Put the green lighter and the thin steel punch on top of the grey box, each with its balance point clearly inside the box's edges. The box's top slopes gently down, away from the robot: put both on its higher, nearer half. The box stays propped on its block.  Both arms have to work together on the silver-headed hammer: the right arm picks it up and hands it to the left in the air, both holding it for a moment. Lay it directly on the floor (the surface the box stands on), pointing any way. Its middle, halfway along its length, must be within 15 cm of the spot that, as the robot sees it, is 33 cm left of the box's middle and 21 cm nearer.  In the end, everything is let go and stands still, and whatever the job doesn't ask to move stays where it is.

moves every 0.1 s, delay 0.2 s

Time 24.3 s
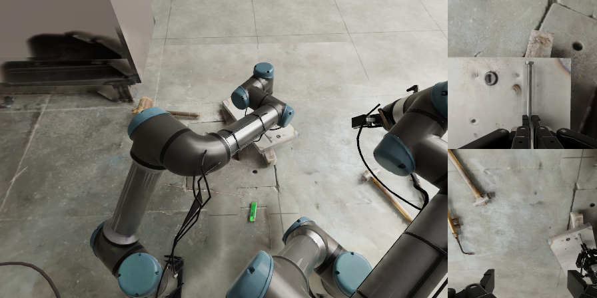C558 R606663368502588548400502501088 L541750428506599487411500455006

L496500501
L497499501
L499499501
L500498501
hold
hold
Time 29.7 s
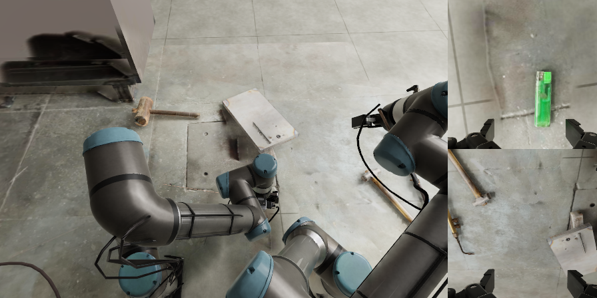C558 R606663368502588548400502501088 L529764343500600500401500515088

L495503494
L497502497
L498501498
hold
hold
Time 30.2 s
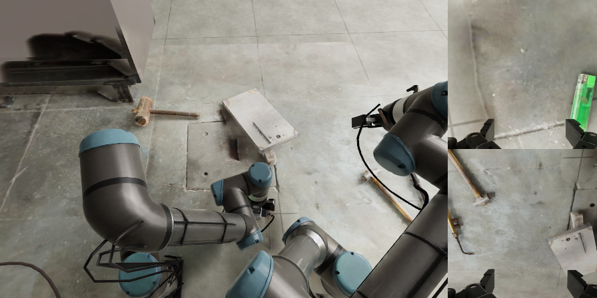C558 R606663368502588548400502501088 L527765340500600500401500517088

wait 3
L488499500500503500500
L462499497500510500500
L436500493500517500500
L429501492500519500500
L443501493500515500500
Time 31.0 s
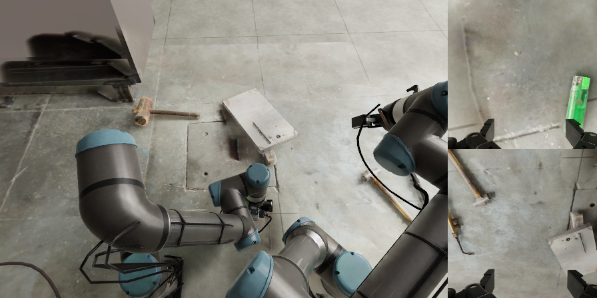C558 R606663368502588548400502501088 L522765340500600500402500521088

L462501495500510500500
L479501497500505500500
L489500499
L495500500
L498500500
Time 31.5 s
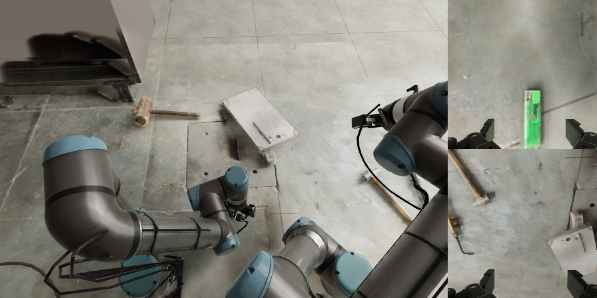C558 R606663368502588548400502501088 L508765338500600500406500534088

hold
hold
hold
hold
hold
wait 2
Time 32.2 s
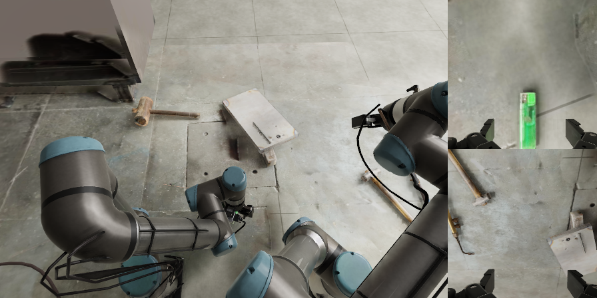C558 R606663368502588548400502501088 L508765338500600500406500534088

hold
hold
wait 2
L500504501500501500460
L500507501500501500460
L500509501500500500460
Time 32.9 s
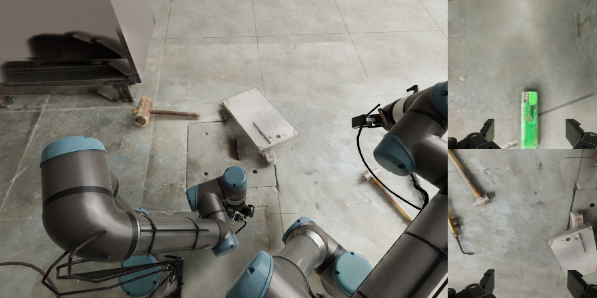C558 R606663368502588548400502501088 L508766338500600500406500534088

L499511501
L499510501500500500466
L498508501500500500480
L498506501500500500460
L498504500500500500460
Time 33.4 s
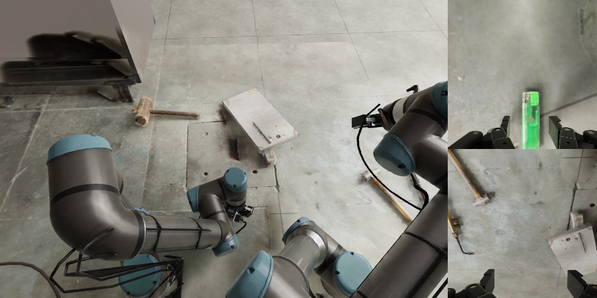C558 R606663368502588548400502501088 L508768338500600500406500534048

L498503500500500500460
L499502500500500500460
L499501500500500500461
L499500500500500500476
L500495503500500500478
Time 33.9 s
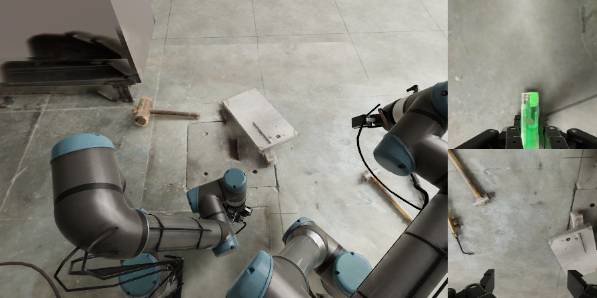C558 R606663368502588548400502501088 L508769338500600500406500534022

L501490505500500500478
L507479515499491500478
L514469524497483500490
L520461536496475500490
L525455545495471500490
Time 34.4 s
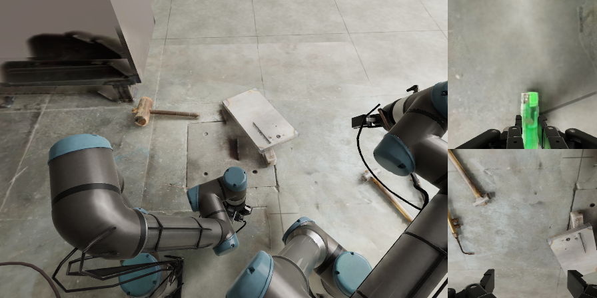C558 R606663368502588548400502501088 L509766340500600500405500532022

L528451551494468500490
L530450555494467500490
L531450557494466500490
L531450559494466500490
L532451559494466499490
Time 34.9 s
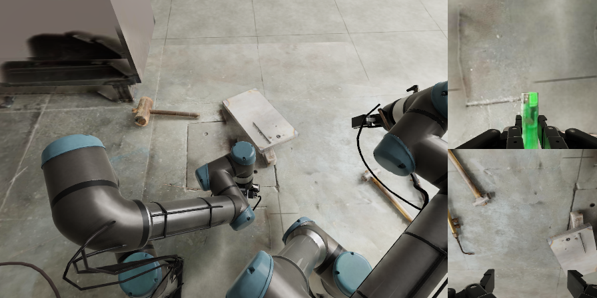C558 R606663368502588548400502501088 L517753354501600494400501501022

L532451560494466499490
L524463546496474499490
L516474532497482500490
L509485518498489500490
L504492509499495500490
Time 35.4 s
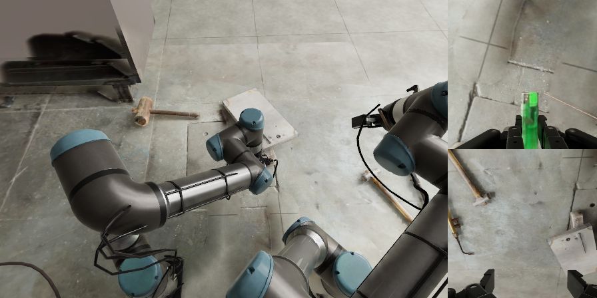C558 R606663368502588548400502501088 L525740370504599490405501469022

L502496504
L501498502
hold
hold
hold
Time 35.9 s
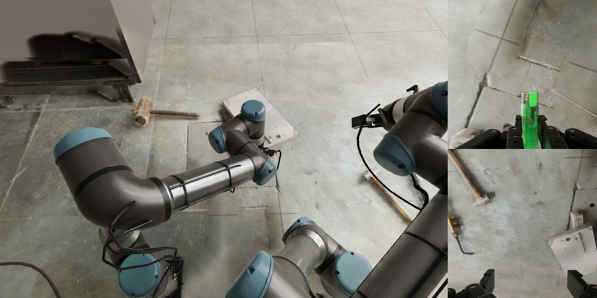C558 R606663368502588548400502501088 L526738373505599489407501464022

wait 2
L502500503
L510498512500499500490
L521497526
L534496544500498500490
L546496561500497500490
L555499576499497500490
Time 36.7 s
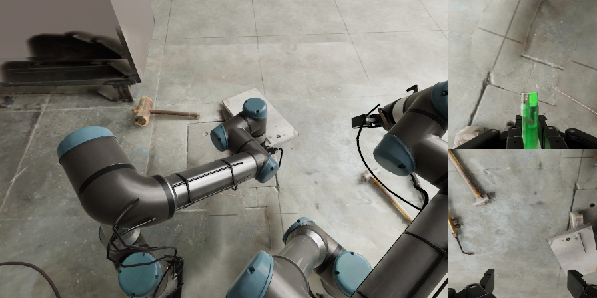C558 R606663368502588548400502501088 L529737376505599489407501464022

L560503588499496500490
L560509597499496500490
L558516601499495500490
L552522601499495500490
L545527597499496500490
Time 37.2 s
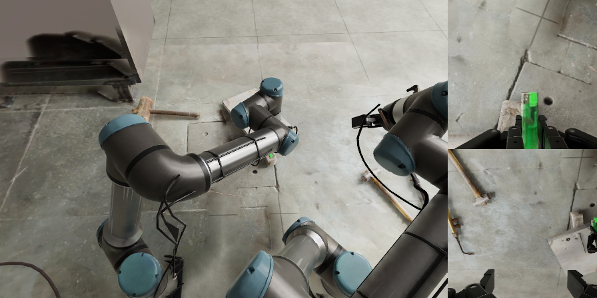C558 R606663368502588548400502501088 L546738401505599488408500460022

L536529589499496500490
L527530577500497500490
L519527563500497500490
L513522546
L507515530
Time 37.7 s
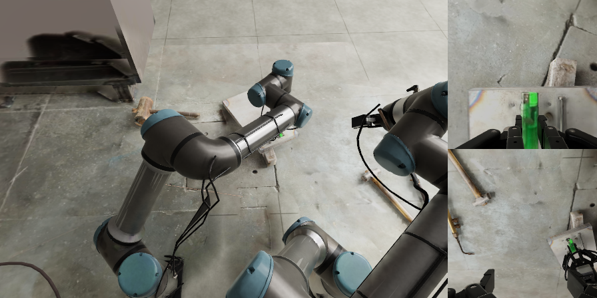C558 R606663368502588548400502501088 L558746428506599488410500456022

L504509517
L502505509
L501503504
L500501502
hold
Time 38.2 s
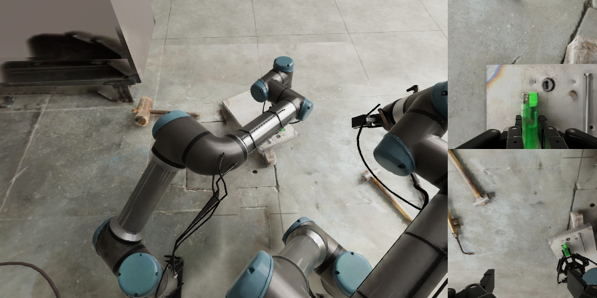C558 R606663368502588548400502501088 L560749436506599488411500455022

hold
hold
hold
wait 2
L500498499
hold
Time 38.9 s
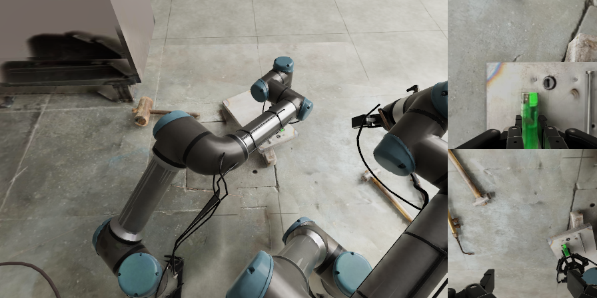C558 R606663368502588548400502501088 L559750436506599488411500455022

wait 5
L501502500
L501504500
L500507500
L500509500
L500510500
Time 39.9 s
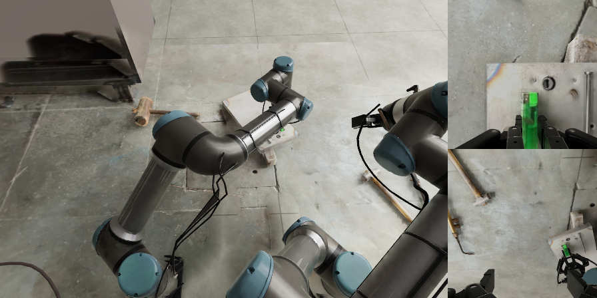C558 R606663368502588548400502501088 L560749436506599488411500455022

L499510499
L499509499
L499507499
L499506500499500501524
L500505500499500501524
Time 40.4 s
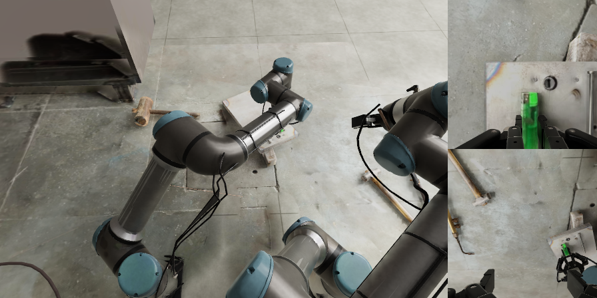C558 R606663368502588548400502501088 L560751436507599488411501455022

L500503500499500501524
L500501500500500500524
L496495499500500500524
L492489498500500500509
L479478495
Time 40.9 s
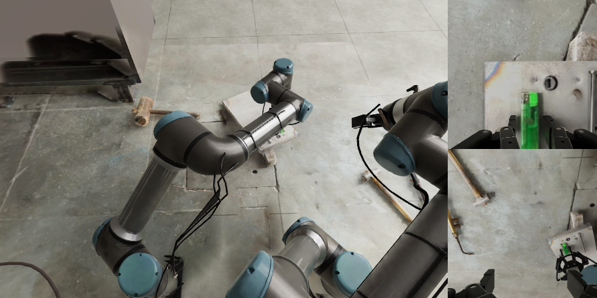C558 R606663368502588548400502501088 L560752436506599488411500455046

L467466492
L452456489504507497540
L441449487507514495540
L434445485510521492540
L430443484512525491540
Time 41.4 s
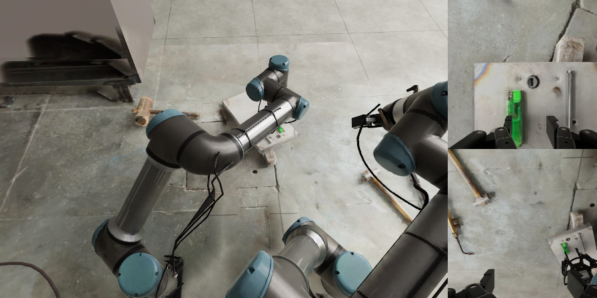C558 R606663368502588548400502501088 L551744433506599488409501458046

L445456487510520492534
L444457486510522492520
L442456486511523492506
L436452484512525491500
L431448483513527490500
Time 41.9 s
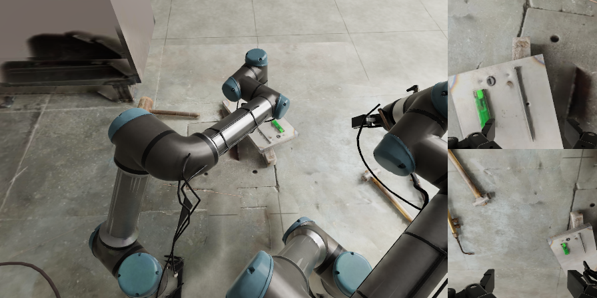C558 R606663368502588548400502501088 L534729429513599497403512481086

L445459487510521492500
L443458486511522492500
L442457486511523491500
L436453484512525491500
L430449482513527490500
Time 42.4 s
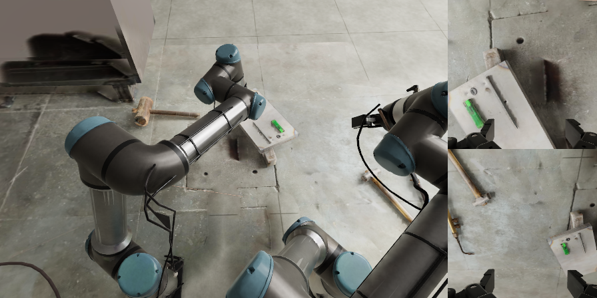C558 R606663368502588548400502501088 L516716424522598504403521507087

L427447481514529489500
L444459485511522492500
L443459485511522492500
L442458485511523492500
L436454483512525491500
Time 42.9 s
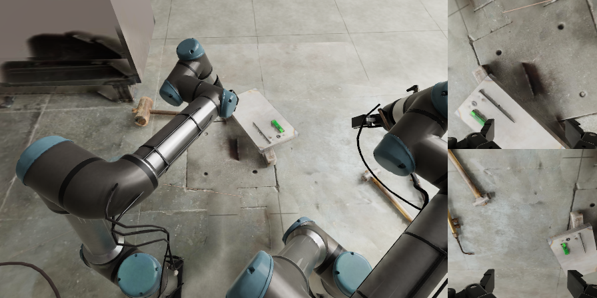C558 R606663368502588548400502501088 L497702419533594509411528535087

L448463486510520492500
L463473489507514494500
L478484493505508497500
L489492496502504498500
L494496498
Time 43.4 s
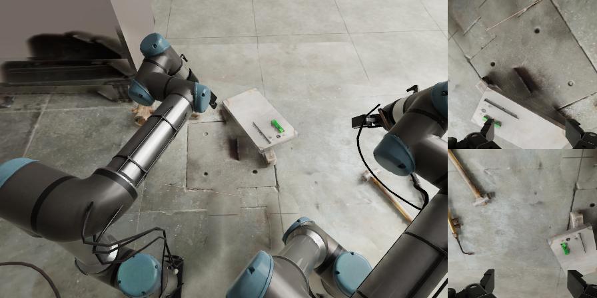C558 R606663368502588548400502501088 L482692416541590510422530555087

L497498498
L498498499
hold
hold
hold
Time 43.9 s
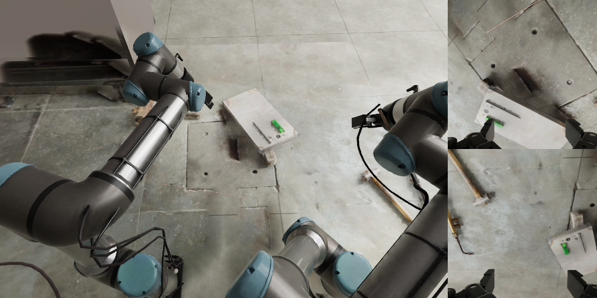C558 R606663368502588548400502501088 L481690415543590510423530557087

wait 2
R505504502
R520516507498498499500
R543535513495496497500
R569560517492493495500
R593586517489489494500
R579574512490491495500
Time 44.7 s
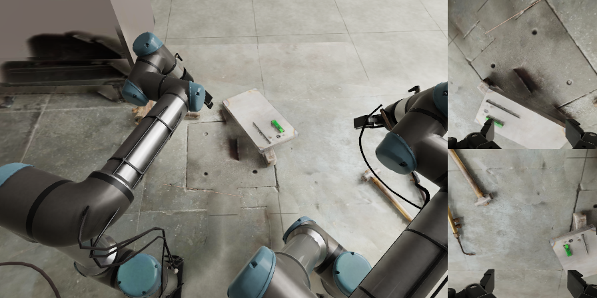C558 R612668370502589546400503499088 L481690415542590510423530557087

R590593506489489495500
R597611496487486496500
R578593494489489497500
R583611483488486498500
R559584484491490499500
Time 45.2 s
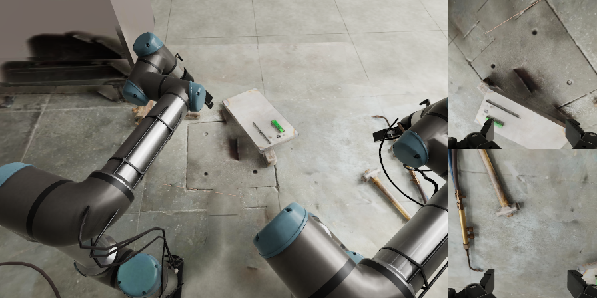C558 R640695374503593536401508486088 L481691415542590510423530557087

R563602473490487500500
R562616461489485501500
R548596466491487501500
R544605457491486502500
R535605452492485502500
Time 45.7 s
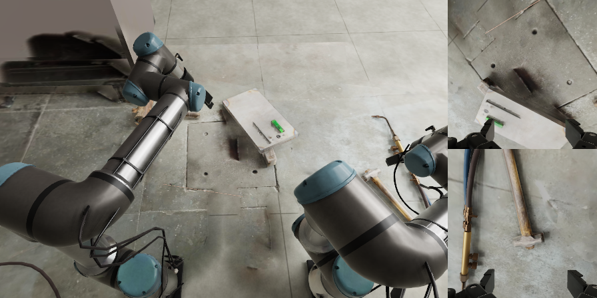C558 R660726367499597526404507472088 L481690415542590510423530557087

R528604449492485503500
R520594451493486503500
R512573460495489503500
R506548473497493502500
R503528483498496501500
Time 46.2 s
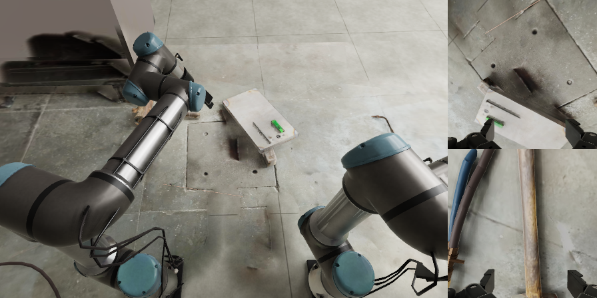C558 R669755353494598517409502458088 L481690415542590510423530557087

R501515491
R501507495
R500504498
R500502499
hold
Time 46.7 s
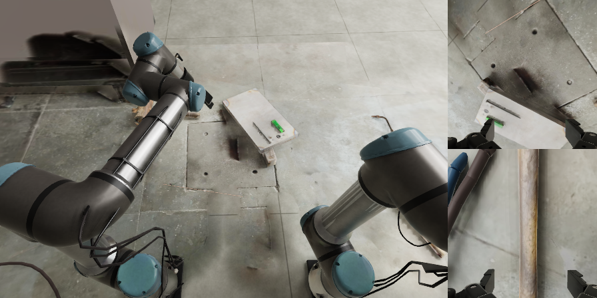C558 R670762349493598516411500455088 L481690415542590510423530557087

hold
hold
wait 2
R501505501496500498466
R501511501491500496466
R501515502487500494466
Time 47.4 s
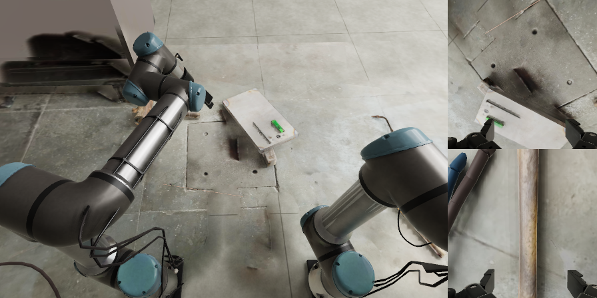C558 R670762349493599515411500455088 L481690415542590510423530557087

R502517503484500492490
R502515503487500494478
R502513502491500495493
R502510502495500497500
R501508501
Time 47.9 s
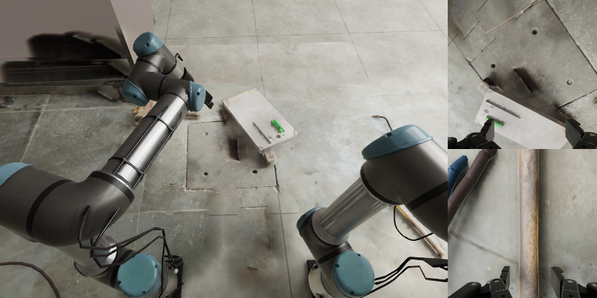C558 R670767349499600502411500455054 L481690415542590510423530557087

R501505501499500499460
R500504501500500500460
R500502501500500500460
hold
R500500500500500500460
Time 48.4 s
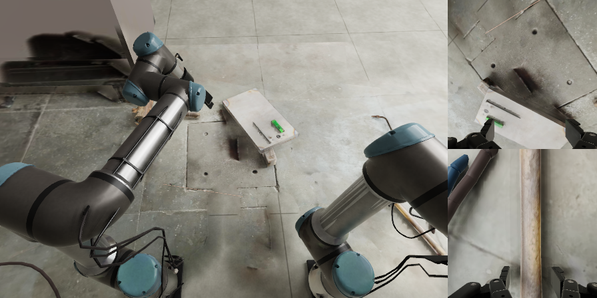C558 R670769350500600500411500455043 L481690415542590510423530557087

R500500500500500500470
R500499500500500500470
R500499500500500500470
R500497500
R500494500
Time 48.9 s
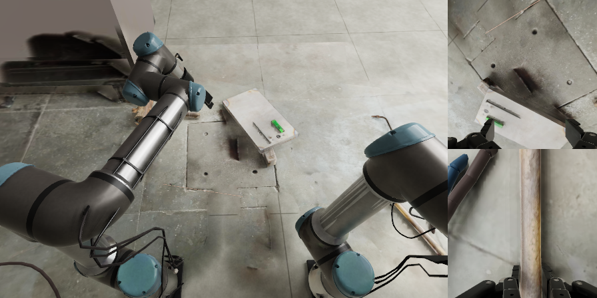C558 R670769350500600500411500455030 L481690415542590510423530557087

R500486500
R501479501
R502467501
R501459501
R501448501
R501440501
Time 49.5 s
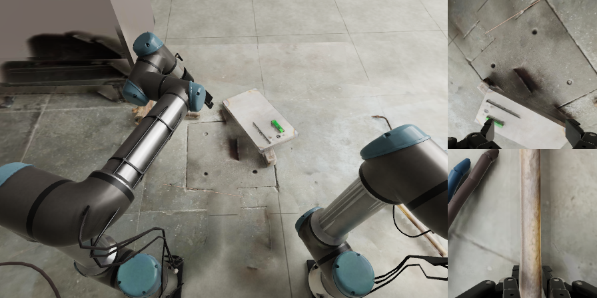C558 R670764350499600500411499455030 L481690415542590510423530557087

R501451501
R501464500
R501479500
R501488500
R501494500
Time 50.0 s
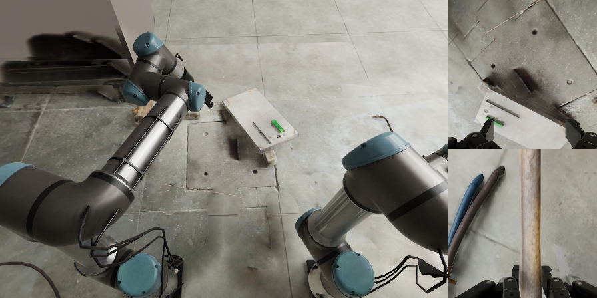C558 R670750350499600500411499455030 L481690415542590510423530557087

R502496500
R502497500
R501498500
R501499500
hold
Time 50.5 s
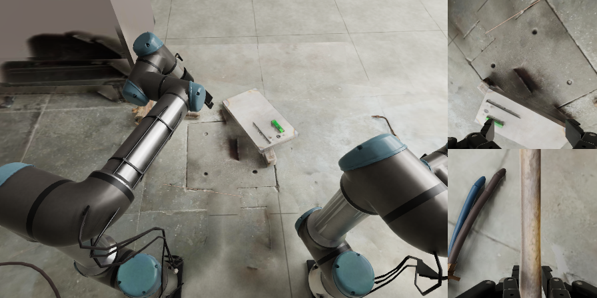C558 R670748350500600500411500455030 L481690415542590510423530557087

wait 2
R497501504
R490500512500497500490
R479498526500494500490
R464495542500490500490
R446493558500486500490
R427490570500482500490
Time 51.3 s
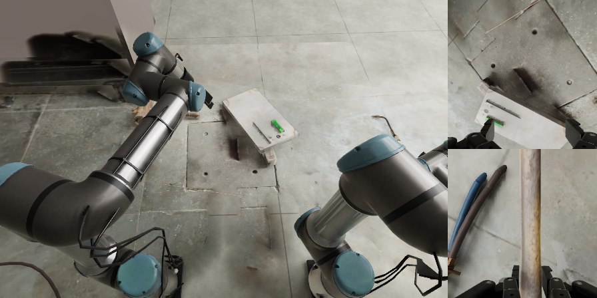C558 R667748353500600500412500453030 L481690415542590510423530557087

R407488579500479500490
R387486582500476500490
R407489563499481500490
R393488560499479501490
R379487555499477500490
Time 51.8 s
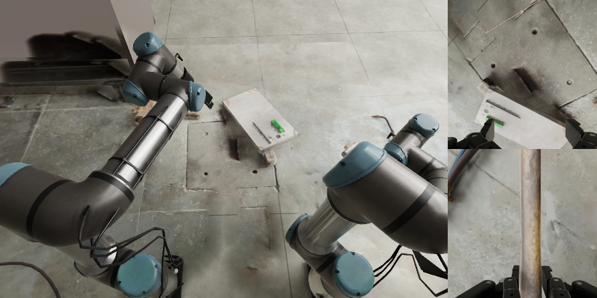C558 R642744375500600501423501436030 L481690415542590510423530557087

R400489542500481500490
R382487539500479500490
R366486532500477500490
R391489523500481500490
R375488516499479500490
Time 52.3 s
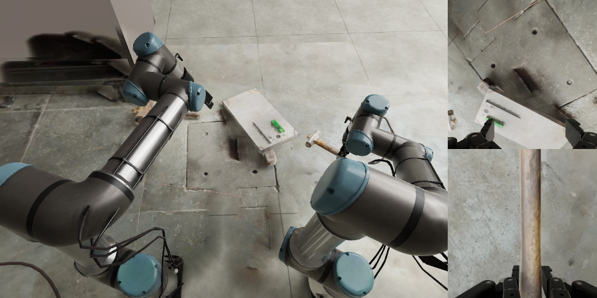C558 R610740389500600500439501421030 L481690415542590510423530557087

R365487506499478500490
R391489501499482500490
R381488492500481500490
R378487483500480500490
R373487475500479500490
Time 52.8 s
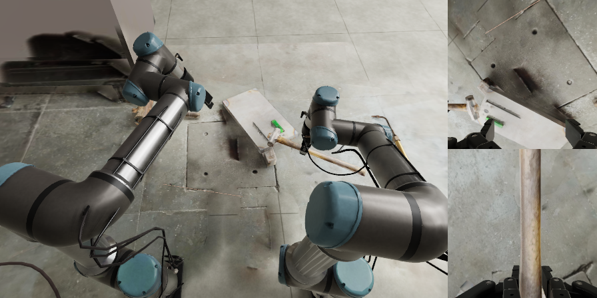C558 R573736392500600500457500410030 L481690415542590510423530557087

R401490477500483500490
R407491473499484500490
R418492471499486500490
R428493471499488500490
R443494476500490500490
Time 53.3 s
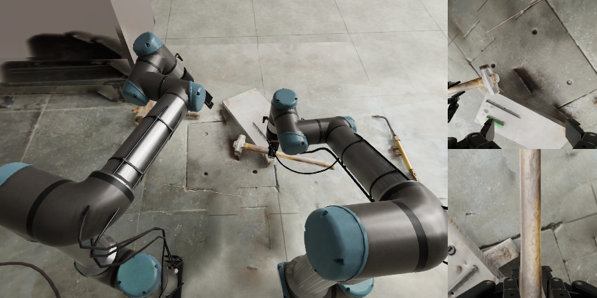C558 R541733386500600500475500403030 L481690415542590510423530557087

R462496482500494500490
R477498489500496500490
R488499494
R494500497
R497500498
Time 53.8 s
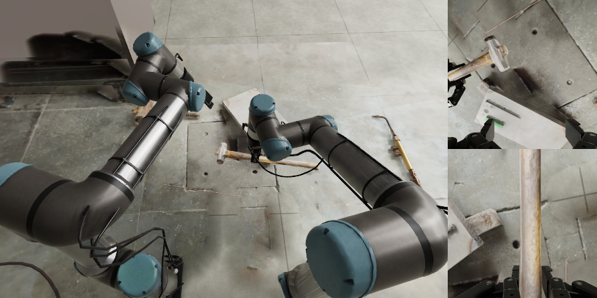C558 R528731380500600500482500402030 L481690415542590510423530557087

R498500499
hold
hold
L503504499501502500500
L513513497503508498500
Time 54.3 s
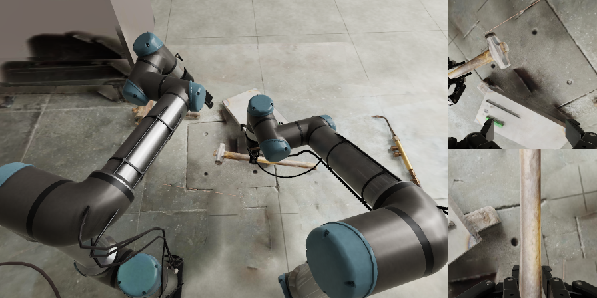C558 R527731379500600500483500401030 L481690415542590510423530557087

L528527493506517496500
L545543486509527492500
L560559476513536489500
L569570465517544486500
L574576452520549484500
L573576441522552482500
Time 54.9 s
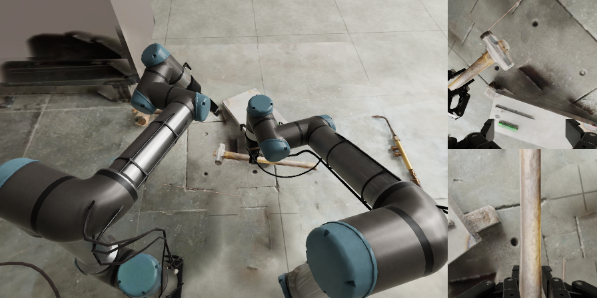C558 R527731379500600500483500401030 L492701412551586507441529576087

L568573431523552481500
L559566426523549480500
L548556427522544481500
L536545434519537483500
L525532448515527487500
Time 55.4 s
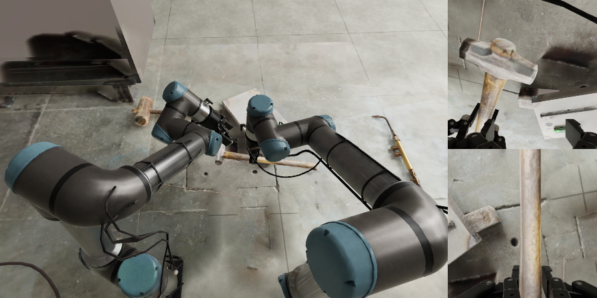C558 R527731379500600500483500401030 L513723394566575494493514599087

L515521465510518492500
L509512479506510495500
L505507488503505498500
L503504494501503499500
L502502497
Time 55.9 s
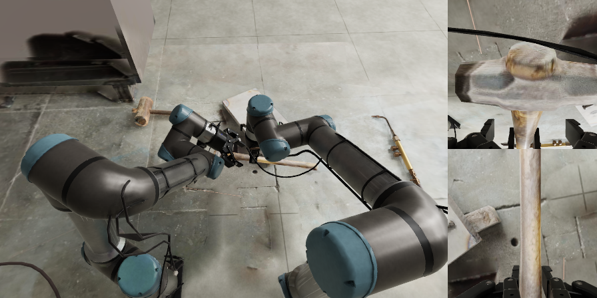C558 R527731379500600500483500401030 L519730381572568488516500599087

L501502498
hold
hold
hold
hold
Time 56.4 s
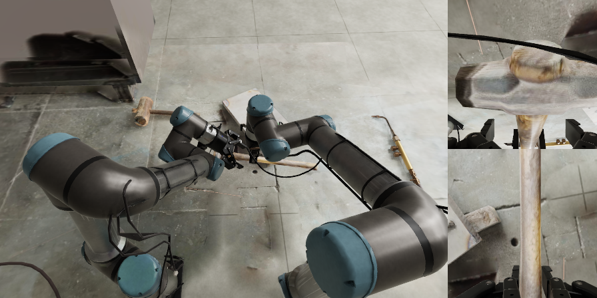C558 R527731379500600500483500401030 L519731381572568487518500598087

hold
L501500500500499500461
L502501500500499500461
L503502500500499500461
L504503500
L504504500500500500468
